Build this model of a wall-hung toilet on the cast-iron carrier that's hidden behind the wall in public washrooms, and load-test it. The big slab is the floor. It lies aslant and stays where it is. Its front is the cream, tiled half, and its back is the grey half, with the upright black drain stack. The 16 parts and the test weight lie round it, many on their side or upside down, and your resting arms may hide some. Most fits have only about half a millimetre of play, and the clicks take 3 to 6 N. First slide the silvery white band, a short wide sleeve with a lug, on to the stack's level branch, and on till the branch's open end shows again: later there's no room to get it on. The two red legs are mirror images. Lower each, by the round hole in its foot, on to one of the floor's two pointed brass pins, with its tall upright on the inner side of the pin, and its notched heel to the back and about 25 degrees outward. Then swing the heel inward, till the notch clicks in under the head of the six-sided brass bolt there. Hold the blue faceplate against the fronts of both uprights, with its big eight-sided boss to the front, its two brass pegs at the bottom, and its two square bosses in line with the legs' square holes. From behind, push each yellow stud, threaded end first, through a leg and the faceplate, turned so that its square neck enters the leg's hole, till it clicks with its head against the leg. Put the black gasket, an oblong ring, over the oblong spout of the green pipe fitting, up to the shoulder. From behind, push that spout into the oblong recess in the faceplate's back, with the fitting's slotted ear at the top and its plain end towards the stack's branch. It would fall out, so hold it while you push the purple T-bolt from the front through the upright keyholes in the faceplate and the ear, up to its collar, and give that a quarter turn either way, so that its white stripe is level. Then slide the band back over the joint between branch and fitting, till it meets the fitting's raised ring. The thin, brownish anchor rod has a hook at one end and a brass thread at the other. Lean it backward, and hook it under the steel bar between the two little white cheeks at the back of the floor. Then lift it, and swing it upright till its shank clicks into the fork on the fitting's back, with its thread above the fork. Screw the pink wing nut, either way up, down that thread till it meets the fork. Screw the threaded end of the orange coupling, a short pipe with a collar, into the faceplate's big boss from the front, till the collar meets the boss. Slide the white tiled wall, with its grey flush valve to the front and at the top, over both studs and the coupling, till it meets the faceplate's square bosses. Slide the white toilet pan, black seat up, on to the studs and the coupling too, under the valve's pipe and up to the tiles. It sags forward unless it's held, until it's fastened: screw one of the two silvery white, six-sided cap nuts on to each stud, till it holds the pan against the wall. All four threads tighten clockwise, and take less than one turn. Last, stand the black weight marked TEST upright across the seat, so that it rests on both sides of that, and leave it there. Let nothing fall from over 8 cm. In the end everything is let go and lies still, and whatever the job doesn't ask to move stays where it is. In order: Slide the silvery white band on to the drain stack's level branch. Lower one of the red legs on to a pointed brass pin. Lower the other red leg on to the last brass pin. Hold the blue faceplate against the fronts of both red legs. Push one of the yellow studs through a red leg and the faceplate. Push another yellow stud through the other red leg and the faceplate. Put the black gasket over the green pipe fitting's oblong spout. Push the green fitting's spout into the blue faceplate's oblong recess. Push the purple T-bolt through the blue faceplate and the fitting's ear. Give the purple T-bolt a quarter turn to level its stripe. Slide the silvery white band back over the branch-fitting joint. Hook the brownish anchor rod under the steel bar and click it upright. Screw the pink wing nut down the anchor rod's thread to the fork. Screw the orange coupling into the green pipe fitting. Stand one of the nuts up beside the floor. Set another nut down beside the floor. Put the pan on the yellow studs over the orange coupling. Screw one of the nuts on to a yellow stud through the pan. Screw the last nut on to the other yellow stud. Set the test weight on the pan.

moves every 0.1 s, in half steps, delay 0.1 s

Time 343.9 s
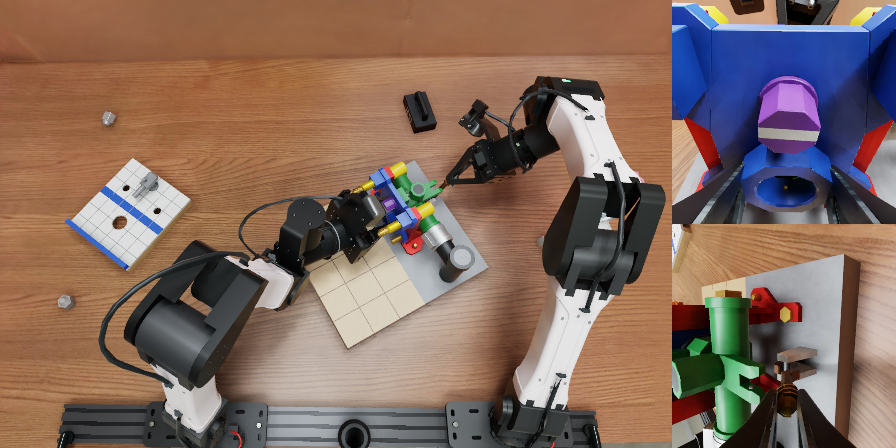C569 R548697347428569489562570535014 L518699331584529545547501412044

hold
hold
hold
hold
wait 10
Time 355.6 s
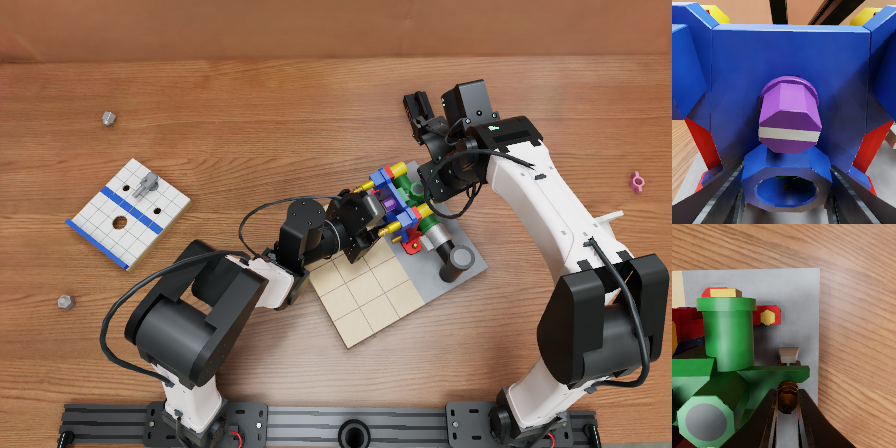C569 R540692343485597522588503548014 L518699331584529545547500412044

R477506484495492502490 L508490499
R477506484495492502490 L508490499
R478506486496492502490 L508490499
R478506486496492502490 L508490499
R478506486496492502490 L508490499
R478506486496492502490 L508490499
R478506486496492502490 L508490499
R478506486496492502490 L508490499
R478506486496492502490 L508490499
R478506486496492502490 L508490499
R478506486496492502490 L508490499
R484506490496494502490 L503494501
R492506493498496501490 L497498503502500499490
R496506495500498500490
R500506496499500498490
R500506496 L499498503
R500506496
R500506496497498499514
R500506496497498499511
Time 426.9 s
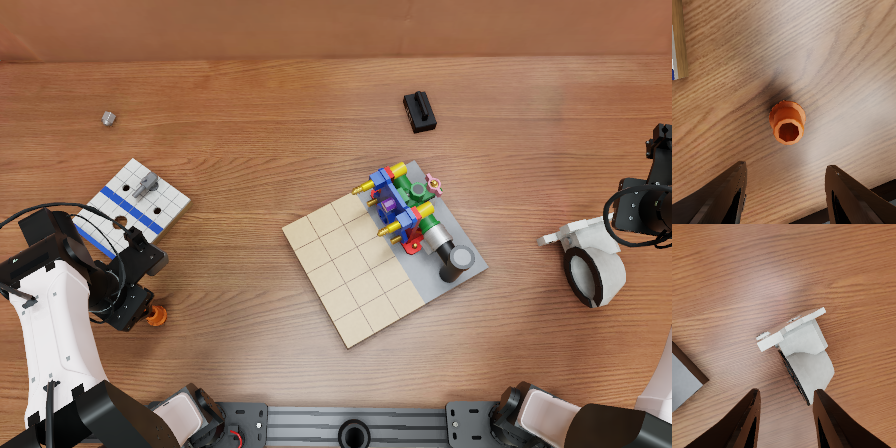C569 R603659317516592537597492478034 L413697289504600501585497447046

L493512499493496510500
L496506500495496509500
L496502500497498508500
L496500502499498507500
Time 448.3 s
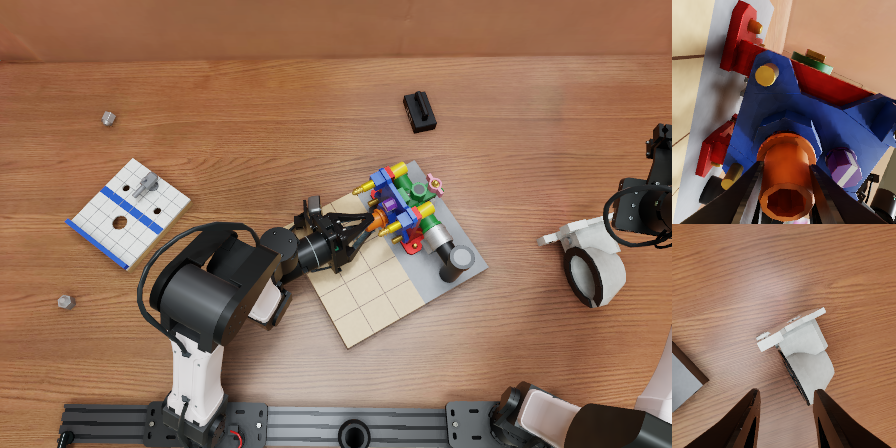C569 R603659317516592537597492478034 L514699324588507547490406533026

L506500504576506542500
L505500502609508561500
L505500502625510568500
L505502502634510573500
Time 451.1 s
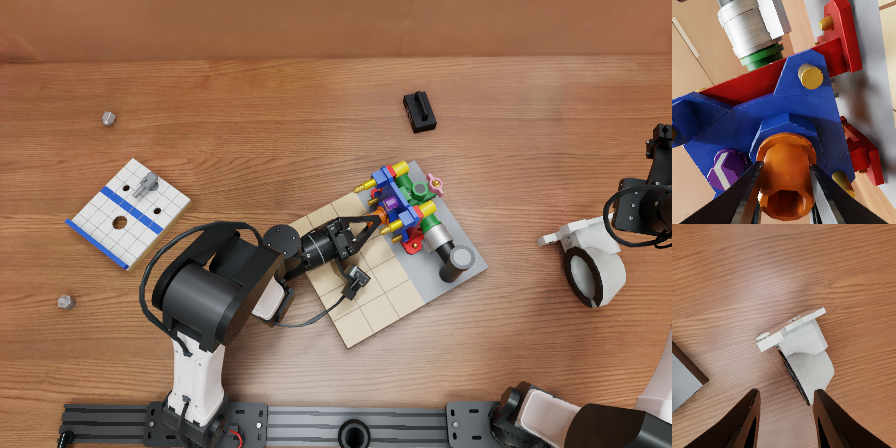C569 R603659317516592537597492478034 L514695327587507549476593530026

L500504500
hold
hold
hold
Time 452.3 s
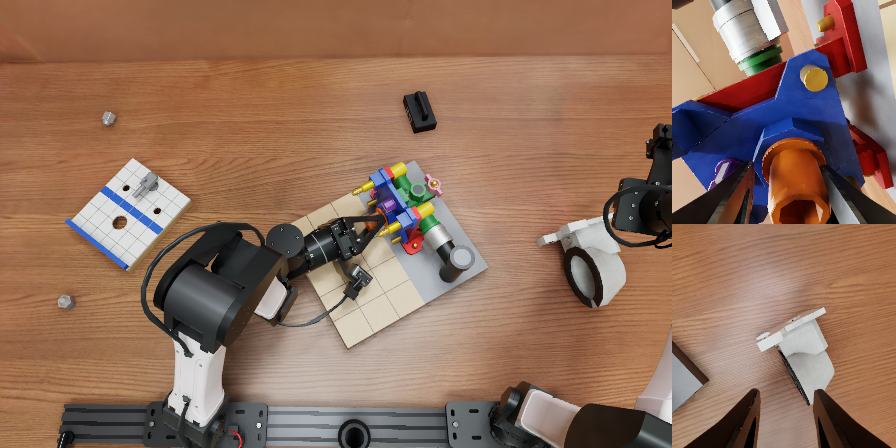C569 R603659317516592537597492478034 L516695327587507548475591533037

L491504495
L491502495
L491504495
L493504494
L496502495
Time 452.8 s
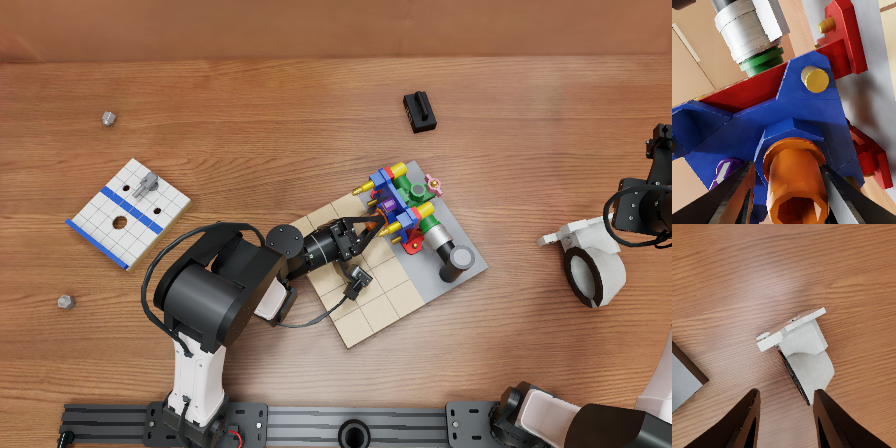C569 R603659317516592537597492478034 L515695327587507548475591532037

hold
hold
hold
L500496500470498483500
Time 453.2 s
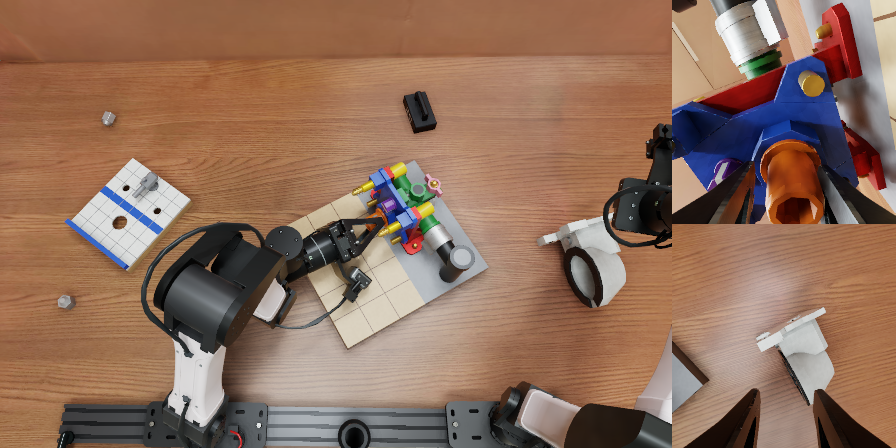C569 R603659317516592537597492478034 L515695326587508548475592530037

L500496500436496465500
L500498500411494453500
L500498500398494445500
L501498502390492442500
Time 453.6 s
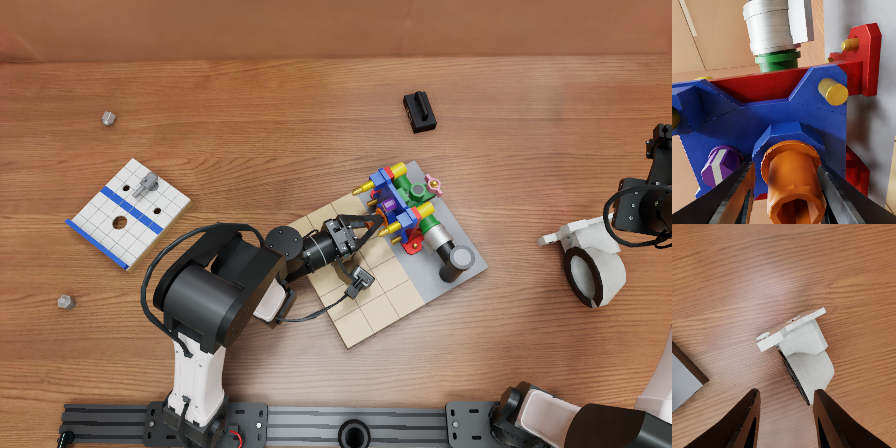C569 R603659317516592537597492478034 L515695327587508548489599503037

L501500502387492439500
L501500502385492440500
L501500502385492440500
L501500502417494456500
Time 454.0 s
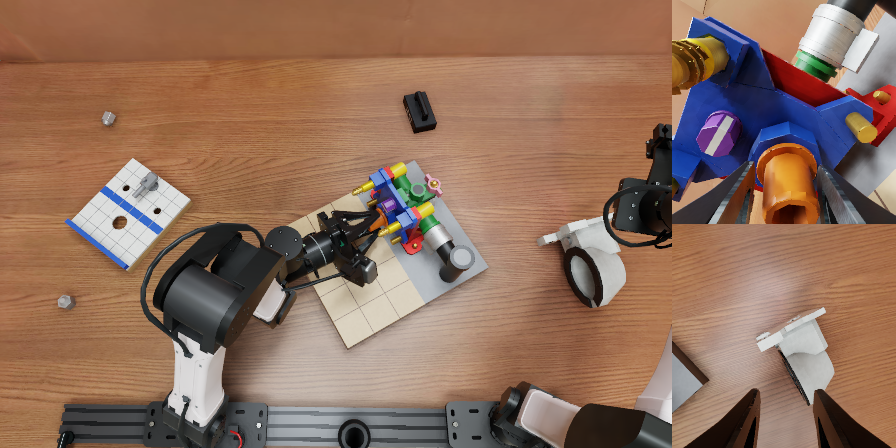C569 R603659317516592537597492478034 L514696327587509548518585451037

L499500503448496473500
L499500503475498487500
L499500503489498494500
L499500503495500498495
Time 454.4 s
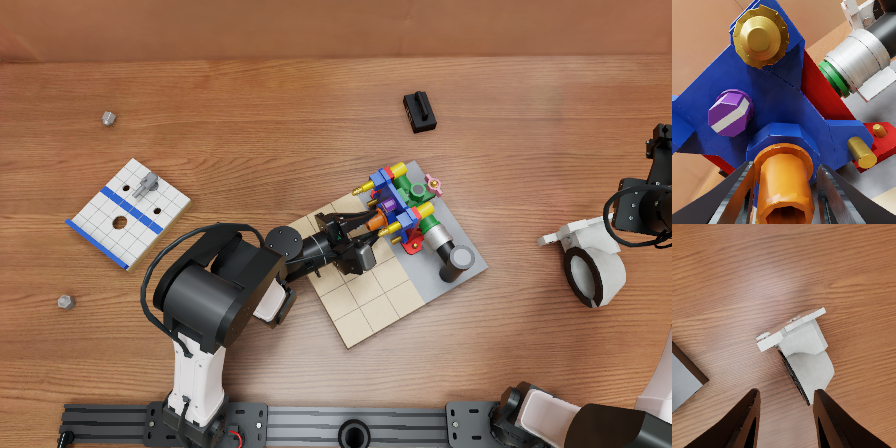C569 R603659317516592537597492478034 L514697328588509547531565431037

L499500503497500499495
L499500503500500500494
L499500503500500500494
hold
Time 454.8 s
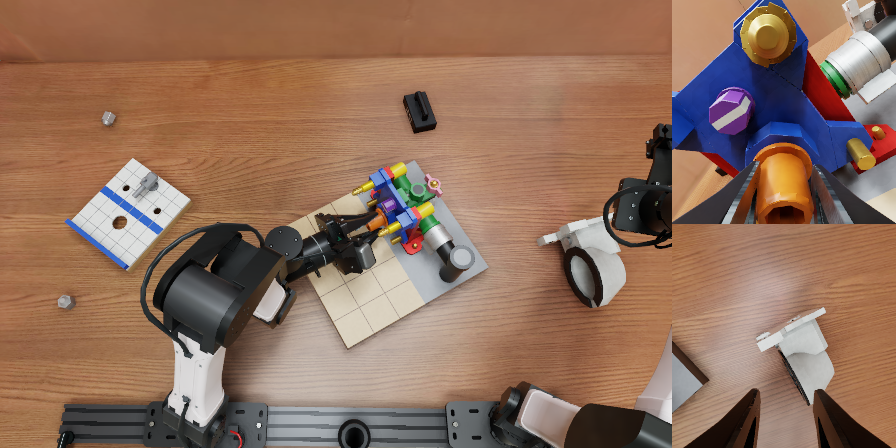C569 R603659317516592537597492478034 L514697328588509547531563429029

hold
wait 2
L501500502500500500495
L501500502500500500495
L501500502501500502495
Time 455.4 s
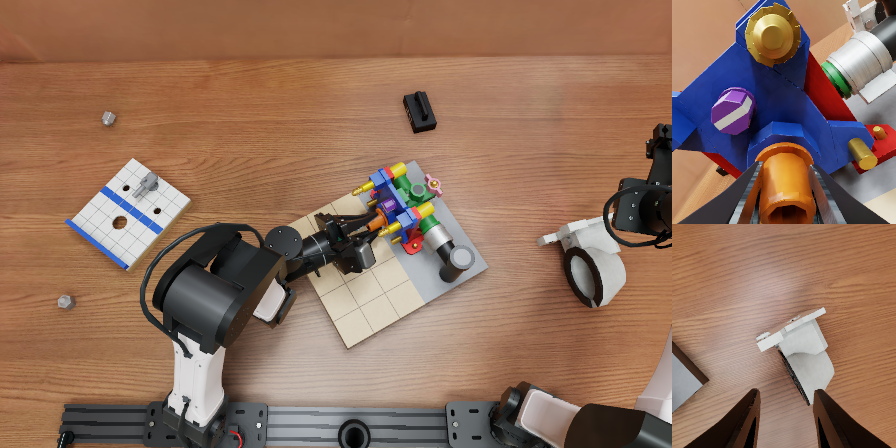C569 R603659317516592537597492478034 L514697328588509547532563429027

L501500502500500500507
hold
hold
hold
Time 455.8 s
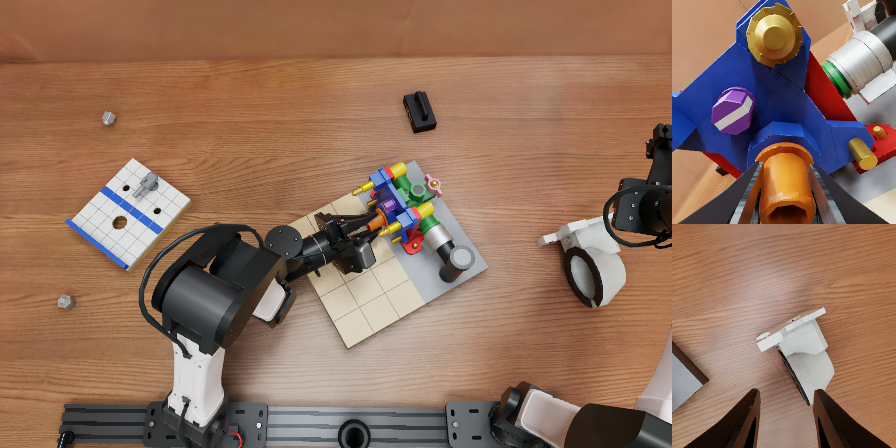C569 R603659317516592537597492478034 L514697328588509547532563429027

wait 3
L503502501
L503502501534502517500
L503502501566506534500
L503502501592506548500
L503502501606508555500
L503500501612508559500
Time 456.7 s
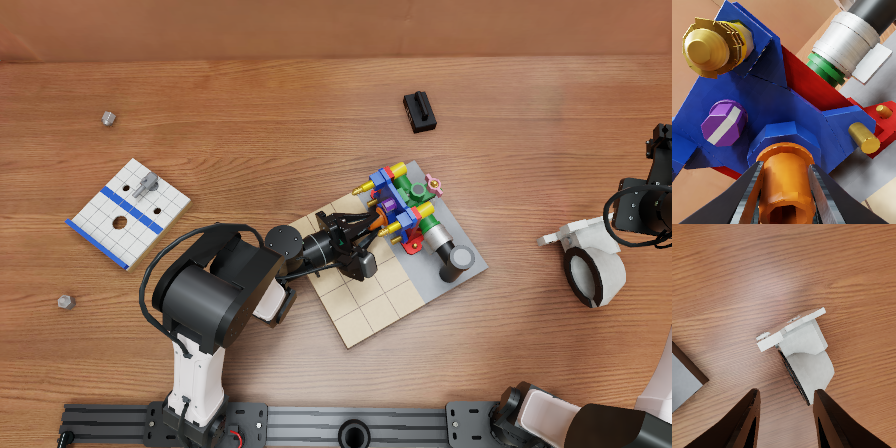C569 R603659317516592537597492478034 L514696328587509548519584449026

L503500501616508562500
L503500501618510563500
L502500499622510566500
L502498499592508548500
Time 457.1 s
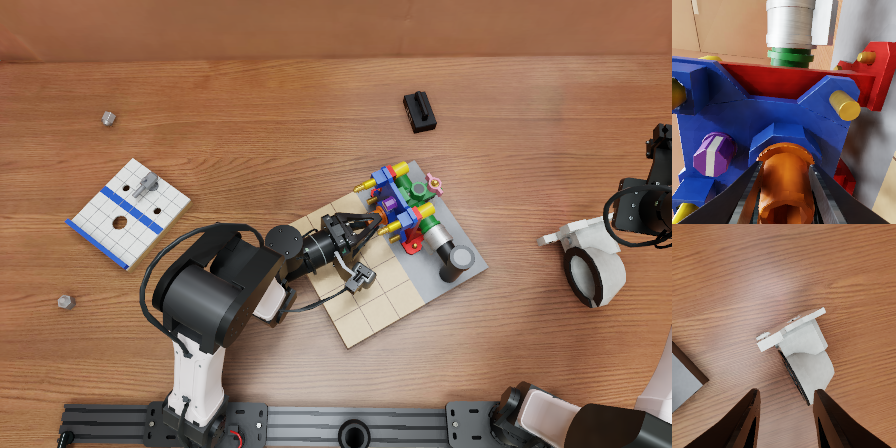C569 R603659317516592537597492478034 L515695327587508548492600498027

L502498499561506532500
L502496499533502516500
L502496499521502508500
L502496499513502505500
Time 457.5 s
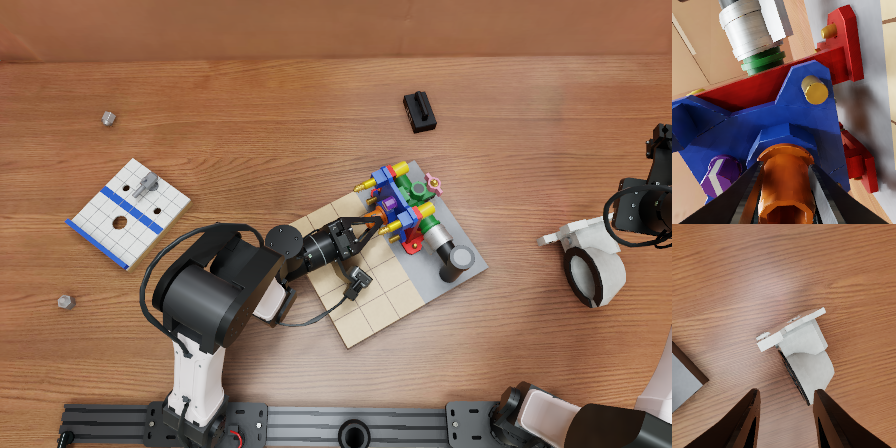C569 R603659317516592537597492478034 L515695327587508548477594526026

L502496499511502504500
L504496498508500503500
L504496498
L502496499
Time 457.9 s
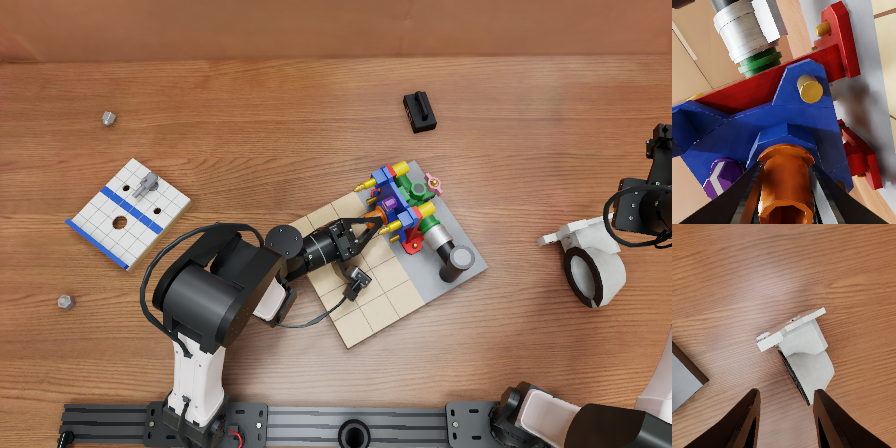C569 R603659317516592537597492478034 L515695326587508548475592530026

hold
hold
L498500501500500500490
L495500504
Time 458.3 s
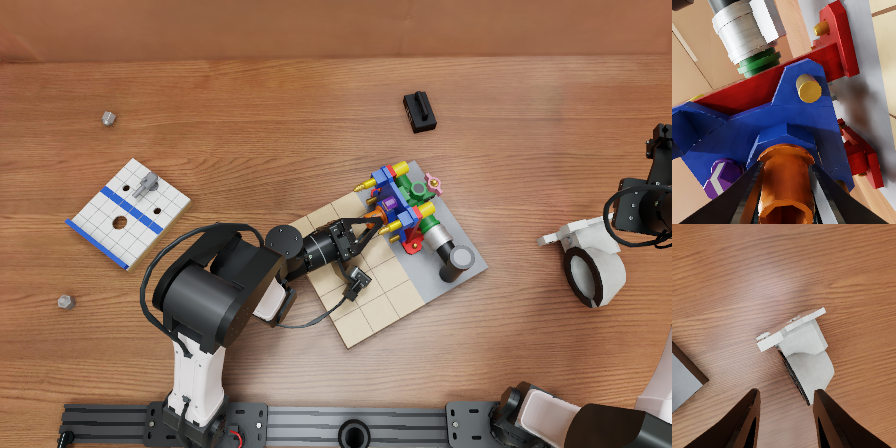C569 R603659317516592537597492478034 L515695326587508548474592531026

L495500502
L496500502
L496500502500500500514
L496500502500500500513
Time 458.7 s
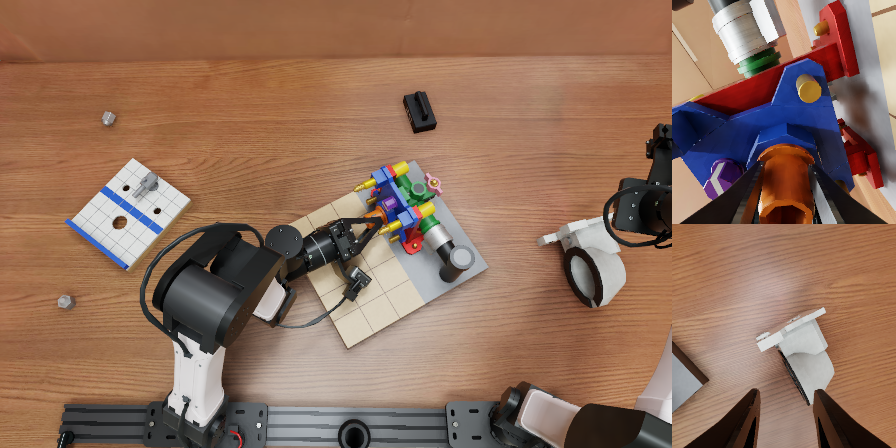C569 R603659317516592537597492478034 L515695326587508548474592531028

L496500502497500499508
L496506502494498501500
L496506502493498499500
L498504501493500499500
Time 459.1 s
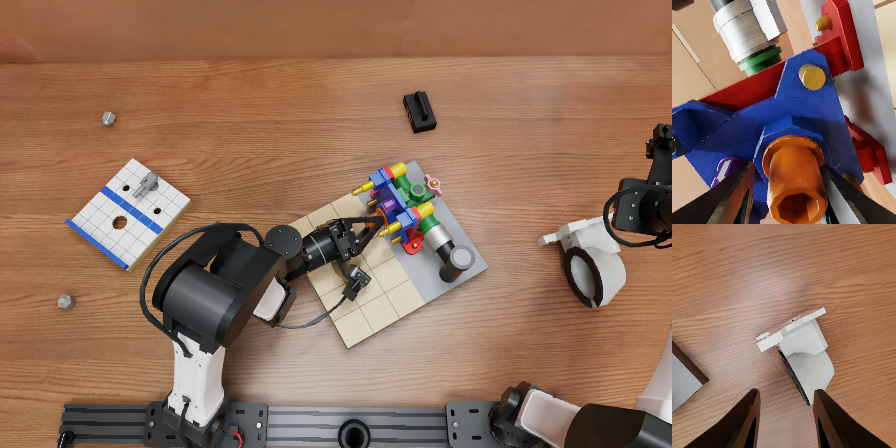C569 R603659317516592537597492478034 L515695327587507549474591533038

L478500490494500501500
L465498481493500503500
L462494473
L468494468497504503500
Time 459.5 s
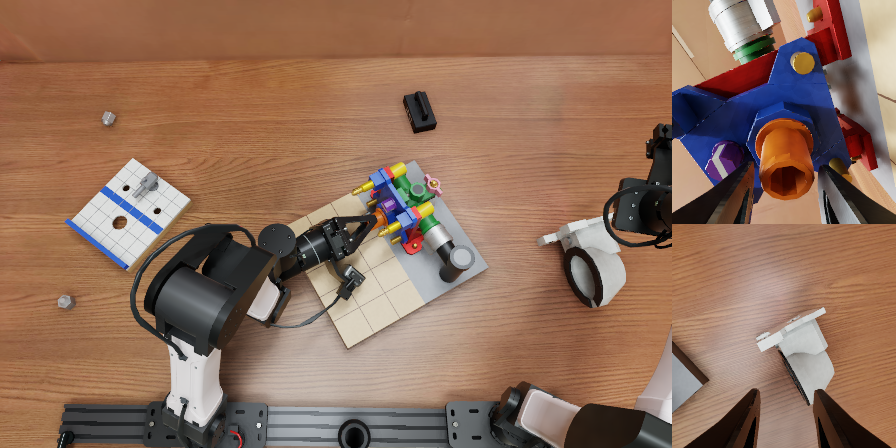C569 R603659317516592537597492478034 L511695327586509550473591530038

L473500469497504503500
L475502470498504505500
L479502472498504505500
L481502473498504505500
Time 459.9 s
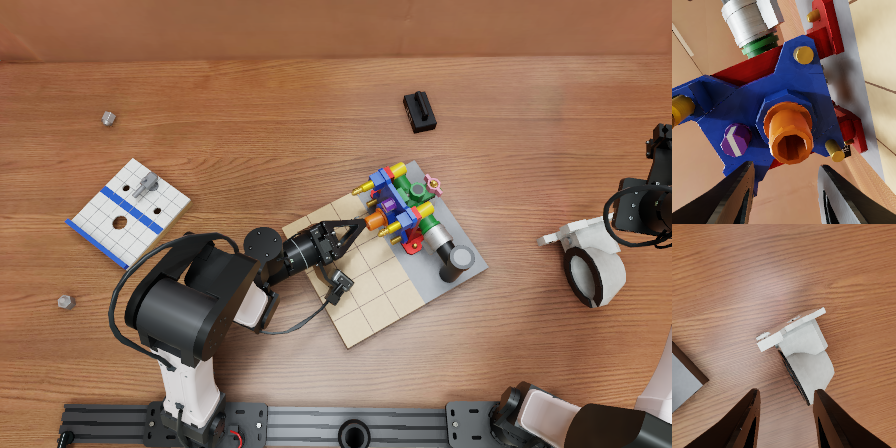C569 R603659317516592537597492478034 L507694325586511550472592529038

L484502474
L484502474
L484504474
L487504477
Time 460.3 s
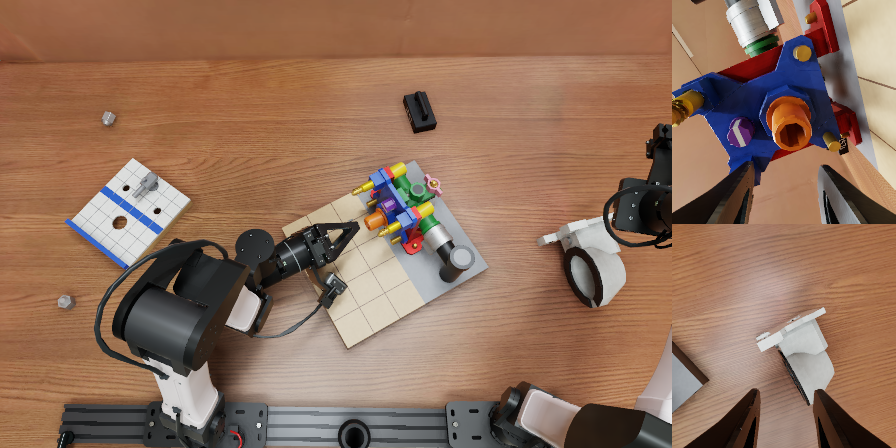C569 R603659317516592537597492478034 L504693323586512550471591529038

L494506481
L496506482
L499506483
L497506484
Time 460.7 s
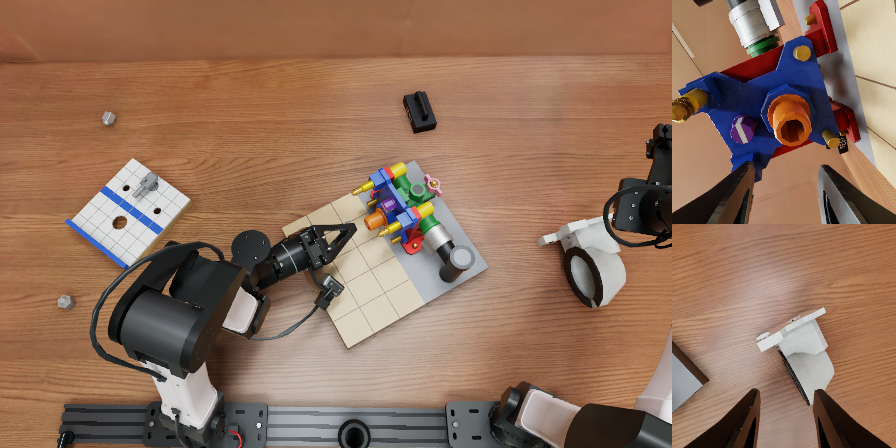C569 R603659317516592537597492478034 L503693322586512550471591529038

L497506484
L499506487
L499504494
hold
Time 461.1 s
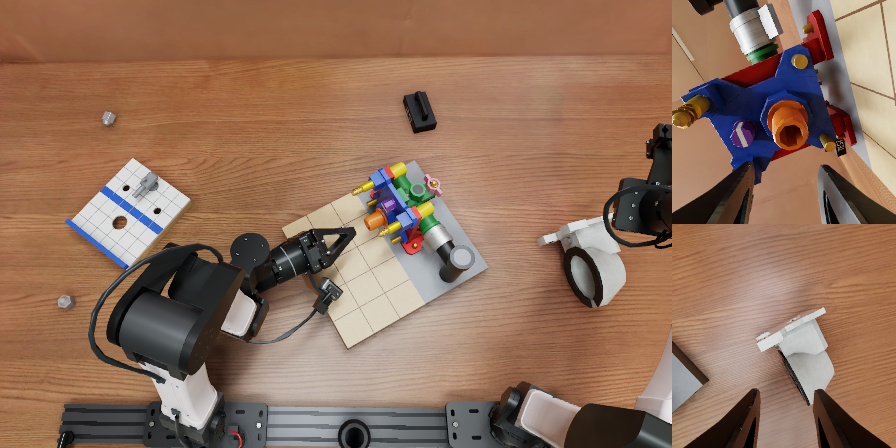C569 R603659317516592537597492478034 L503693321586513549470591528038

hold
hold
L494490496491492500500
L488478492484484498500
L474460501479472496500
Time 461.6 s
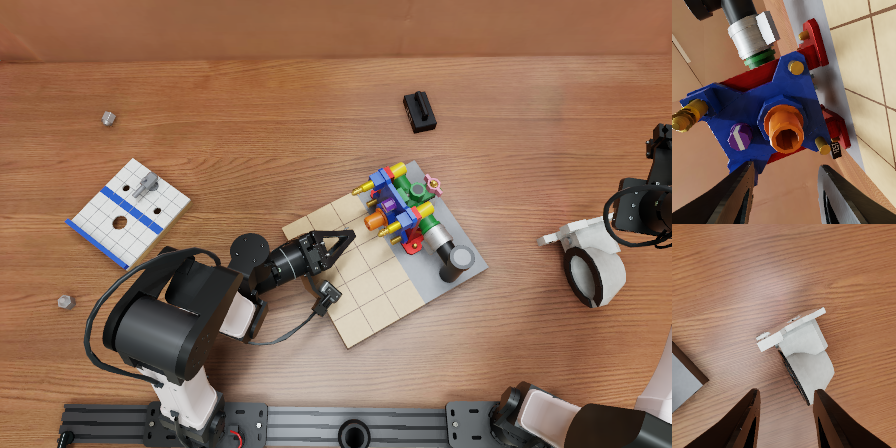C569 R603659317516592537597492478034 L502694319586515549469592525038

L461456511473462494500
L451458518471458493500
L446458520470456492500
L441462525470454492500
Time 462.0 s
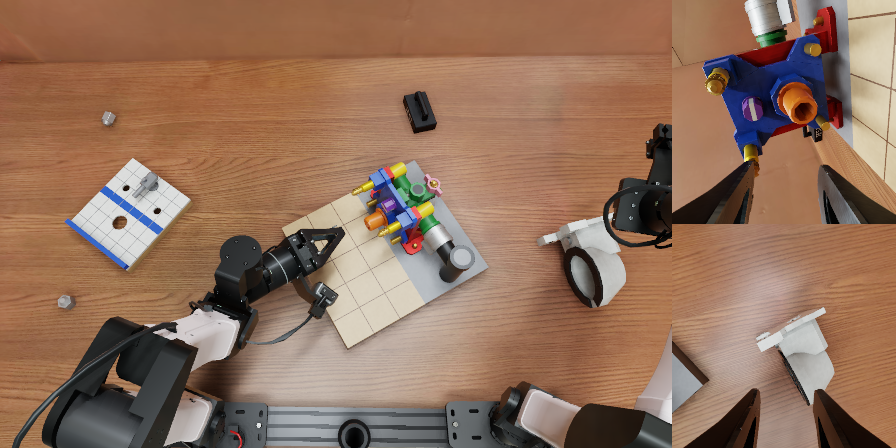C569 R603659317516592537597492478034 L497687318579524557467594506038

L433460532470452492500
L430458540472452491500
L430446549475452489500
L427442553477454488500
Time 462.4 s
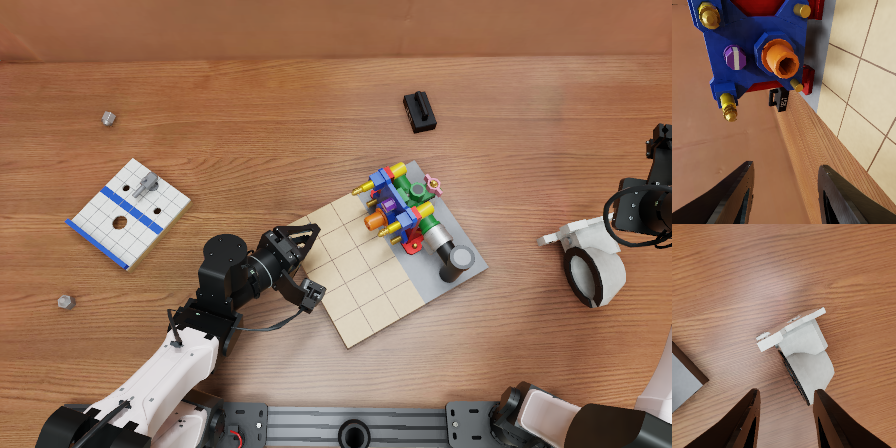C569 R603659317516592537597492478034 L486686319565538566468592479038

L424444554478456490500
L421446553478456490500
L421448553479458492500
L419450554479458492500
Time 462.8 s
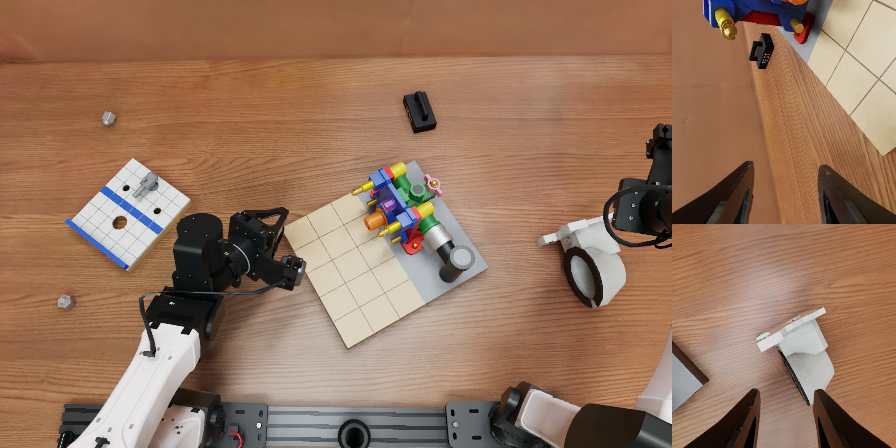C569 R603659317516592537597492478034 L473682324550549571477587456038

L417454555479458492500
L444466545487470495500
L443474543485470496505
L432478544479468496505
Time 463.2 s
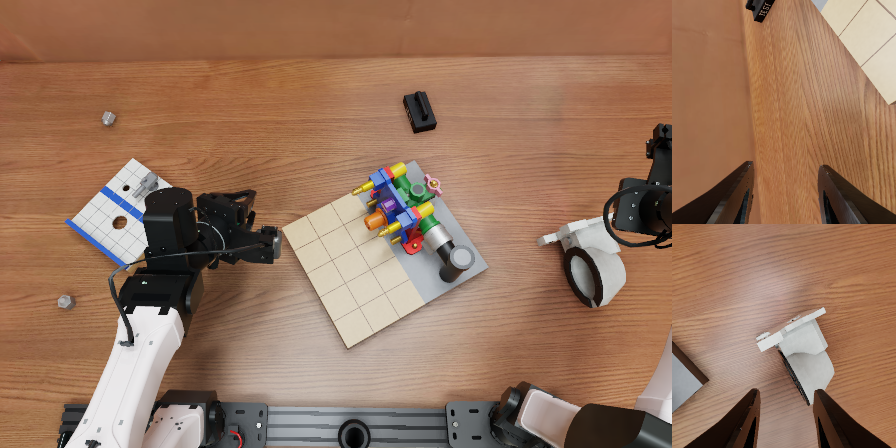C569 R603659317516592537597492478034 L461678329539557572489581442039

L443476543486472498500
L438474548488472497500
L430480545480468496500
L440482542484472498500
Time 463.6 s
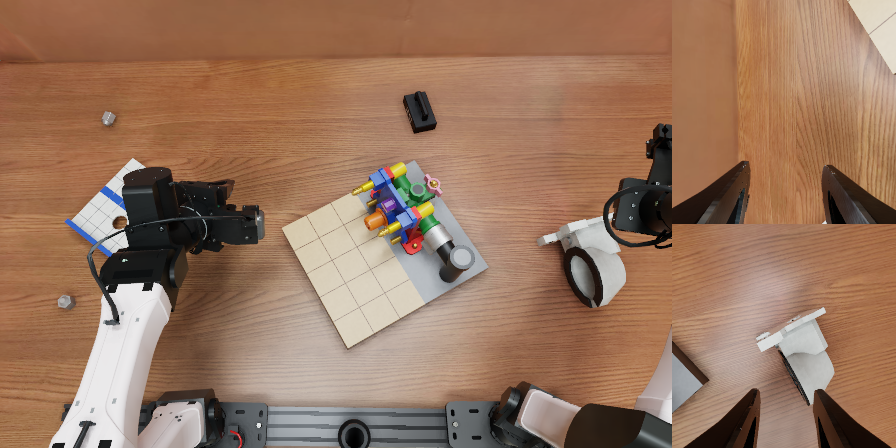C569 R603659317516592537597492478034 L451677333530566569499573431042

L439482545484472498500
L429484547479468498500
L440486542487472499500
L437488544485470500500
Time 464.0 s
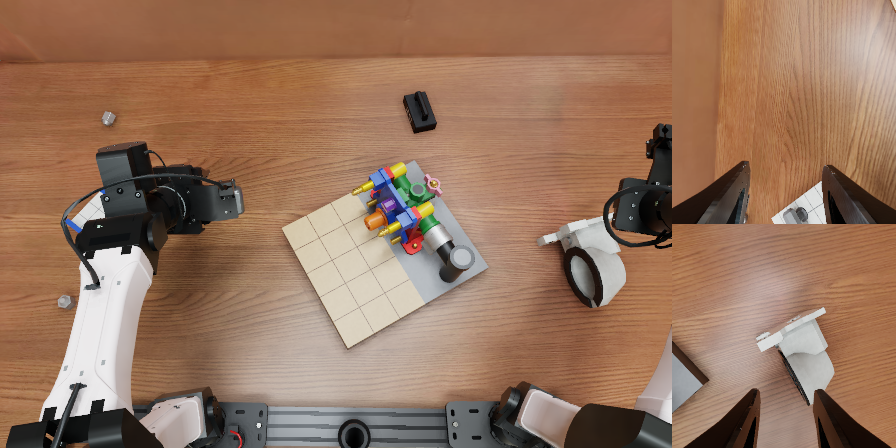C569 R603659317516592537597492478034 L442677338522574563510563423042

L429492543478468499500
L415494554473460499500
L410498554473458499500
L414502552473458499500
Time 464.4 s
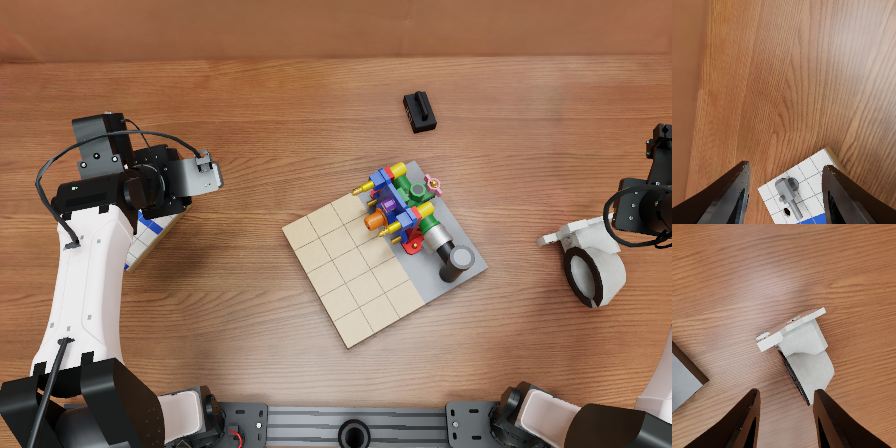C569 R603659317516592537597492478034 L431677342514583554523550417042

L415504550474458501500
L420508547472458502500
L424512545472456502500
L426518545472456502500
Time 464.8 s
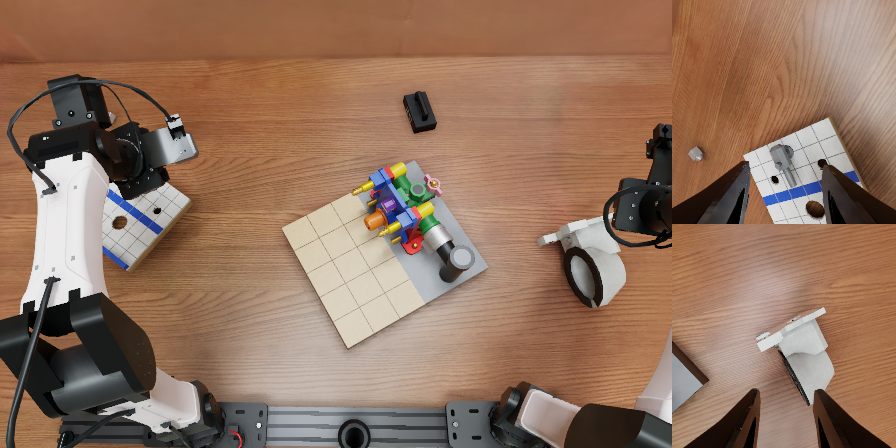C569 R603659317516592537597492478034 L420679347507591540540534415042

L429524541472456502500
L435530536472456502500
L441534534470456502500
L458526528482468504500
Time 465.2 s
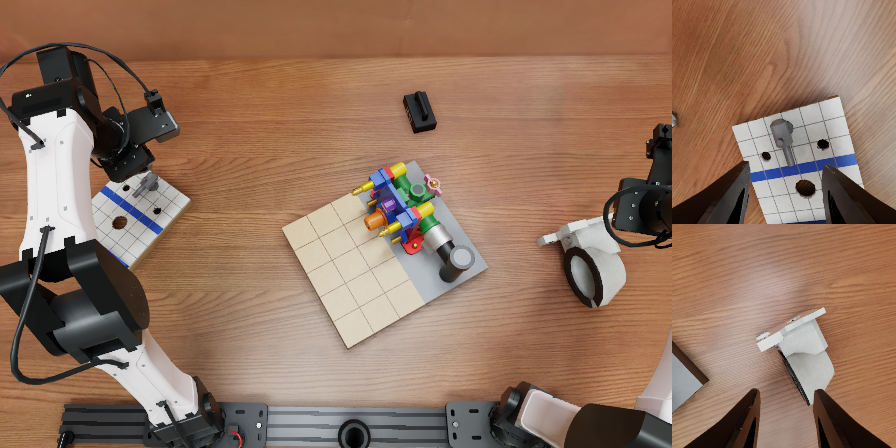C569 R603659317516592537597492478034 L411682350503597523557517420042

L463528525485470505500
L469528518482470504500
L468530521482470504500
L473530519487478506500
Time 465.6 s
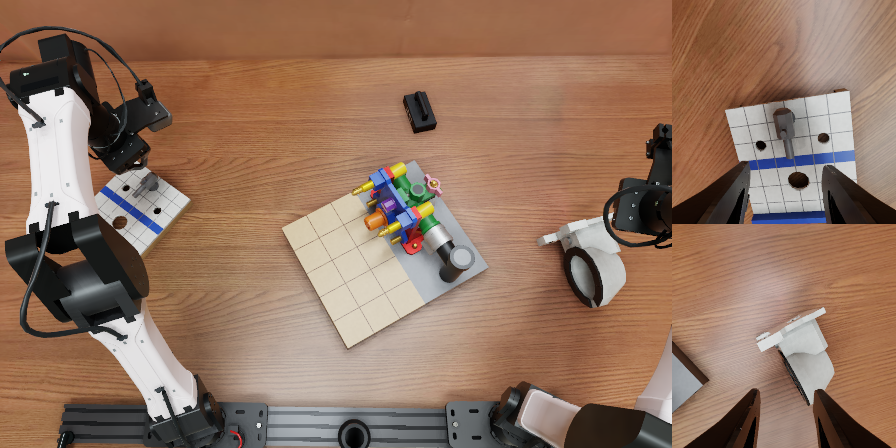C569 R603659317516592537597492478034 L407685352501599513568509427042

L479528516490482507500
L483524512489484505500
L484526514489482505500
L487532515488484503500
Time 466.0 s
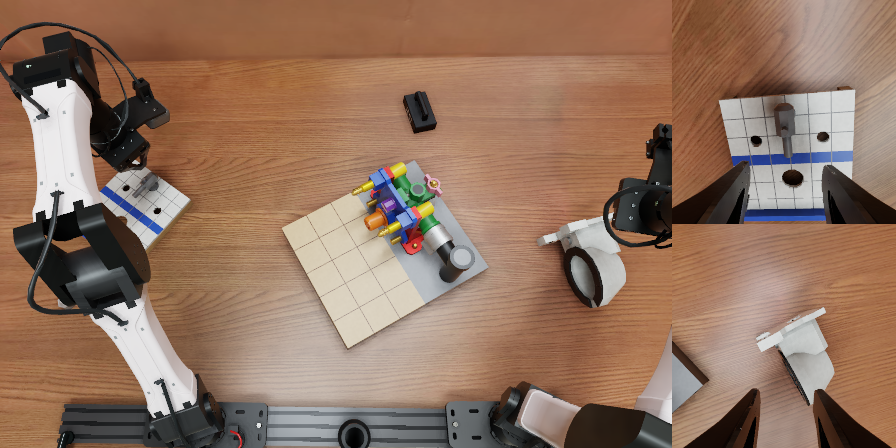C569 R603659317516592537597492478034 L406688353500600506573504432042

L489532514488484503500
L491530515489486505500
L491524515494490505500
L492518512496494506500
